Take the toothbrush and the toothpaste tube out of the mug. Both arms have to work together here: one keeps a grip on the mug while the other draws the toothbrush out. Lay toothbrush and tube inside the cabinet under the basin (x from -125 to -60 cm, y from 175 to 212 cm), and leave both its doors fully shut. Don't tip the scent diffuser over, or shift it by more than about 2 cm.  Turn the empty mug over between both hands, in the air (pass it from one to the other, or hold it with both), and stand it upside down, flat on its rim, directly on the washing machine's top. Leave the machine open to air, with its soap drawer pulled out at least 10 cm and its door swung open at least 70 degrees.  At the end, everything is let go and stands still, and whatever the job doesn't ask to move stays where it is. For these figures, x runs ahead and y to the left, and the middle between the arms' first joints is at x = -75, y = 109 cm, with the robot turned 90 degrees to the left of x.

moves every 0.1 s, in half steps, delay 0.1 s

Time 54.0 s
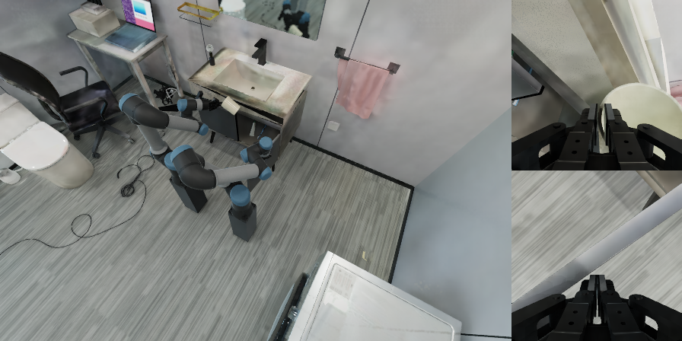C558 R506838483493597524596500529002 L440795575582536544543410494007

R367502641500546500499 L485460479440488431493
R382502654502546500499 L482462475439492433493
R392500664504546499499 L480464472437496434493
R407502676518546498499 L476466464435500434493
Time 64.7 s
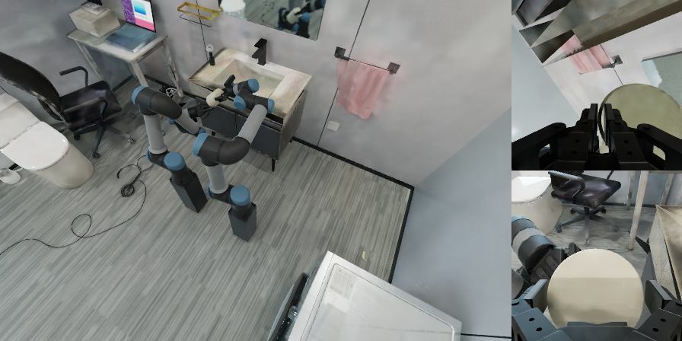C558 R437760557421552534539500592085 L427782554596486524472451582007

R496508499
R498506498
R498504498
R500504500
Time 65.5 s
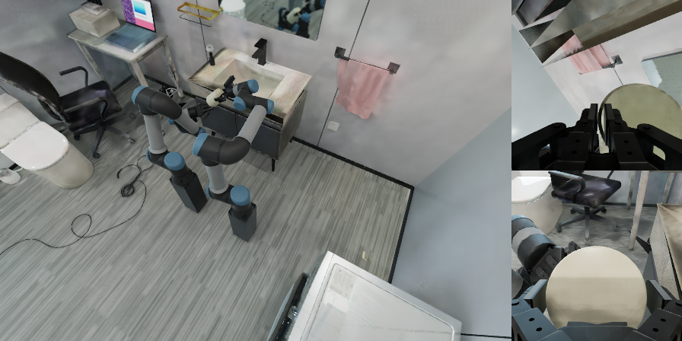C558 R436761557421552533539501592085 L427782554596486524472451582007

R500500500502500500460
hold
R500500500500500500460
R500500500500500500460
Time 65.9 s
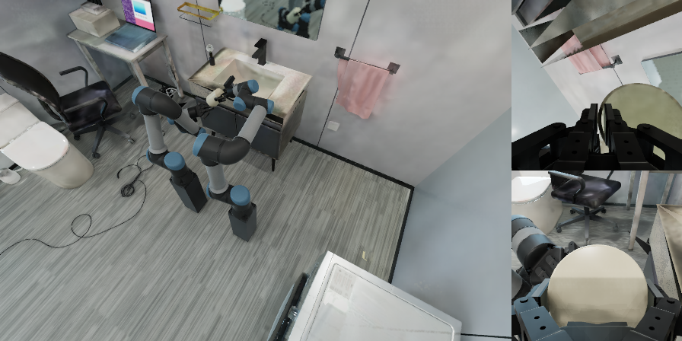C558 R436761557421552534539500592075 L427782554596486525472451582007

R500500500500500500460
hold
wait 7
L500500500500500500534
L500500500500500500534
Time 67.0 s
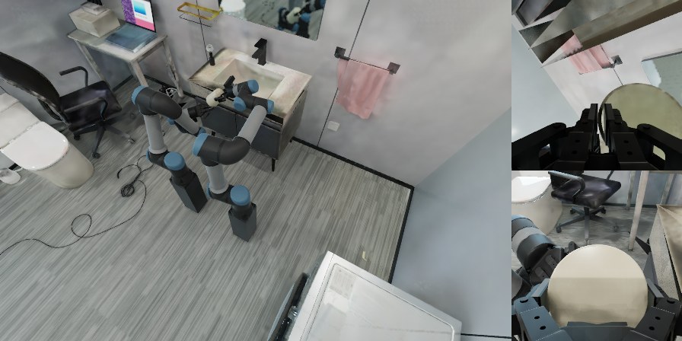C558 R436761557421551534539500592075 L427782554596486525472451582007

L500500500500500500534
L500500500500500500534
L500500500500500500520
L500500500500500500506
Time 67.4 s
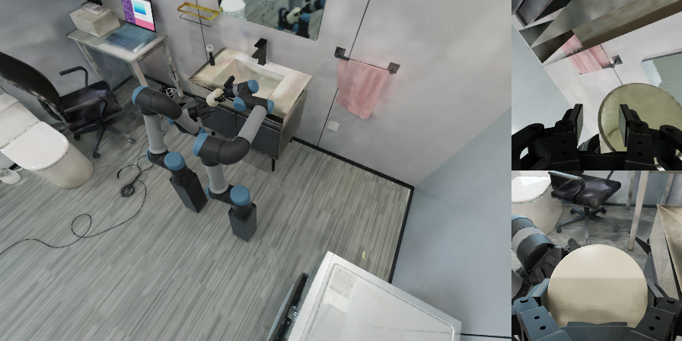C558 R436761557421551534539500592075 L427782554596486524472451582037

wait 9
R513484495 L489502496
R524470489 L476504495
R550446477498502498490 L457506489
R572424464498504498490 L439510484
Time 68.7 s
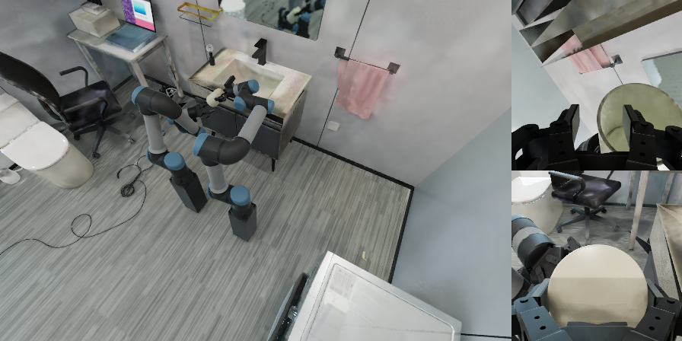C558 R437760556421552533539501592075 L426782554596486524472450582040

R563432468 L446510487
R548448475 L459508490
R529466483 L476508495
R514480491 L487506497
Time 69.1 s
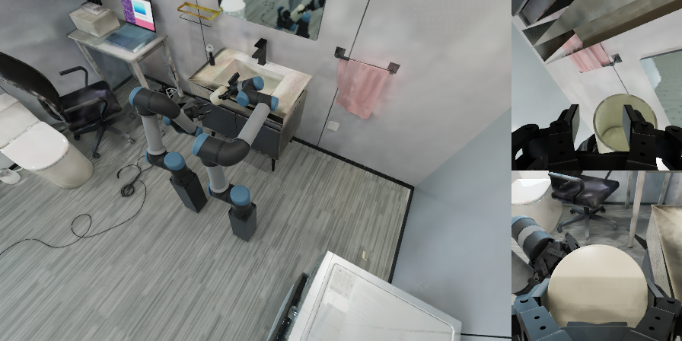C558 R444753553422552534541502591075 L420783552596486524472450582040

R507486494 L494506499
R503492497 L496504501
R502496500 L498504500
hold
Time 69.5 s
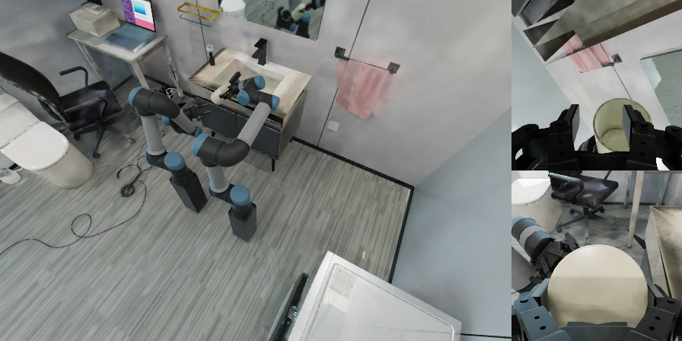C558 R446751552422552534541502591075 L419783552596486524472450582040

hold
hold
hold
hold
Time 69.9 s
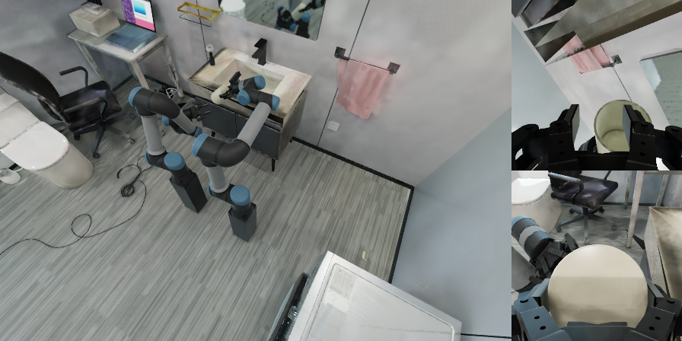C558 R446751552422552535541501591075 L419783552596486524472451582040

hold
R498504500
R498504500
hold
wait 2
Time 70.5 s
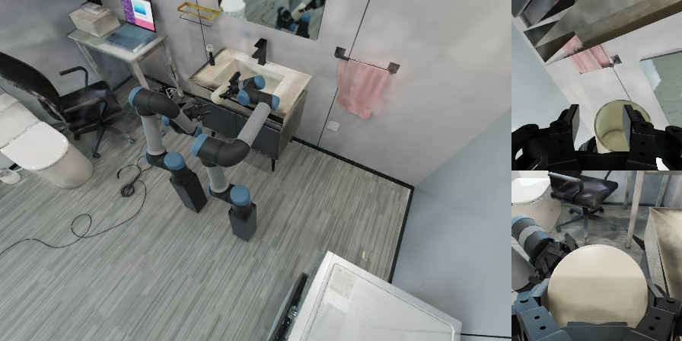C558 R446751552422552534541501591075 L419783552596486525472451582040

hold
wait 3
R515480493
R530462485500502500490
R572456454490522492490
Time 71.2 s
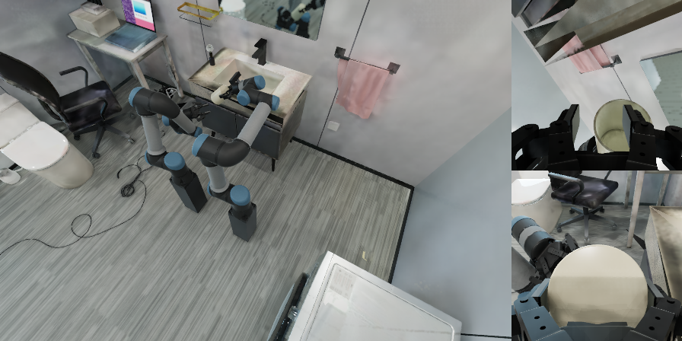C558 R447751552422552534541502591075 L419783552596486524472451582040

R608454422481542486490
R640462392469562480490
R659472372462578475490
R670482359456586475490
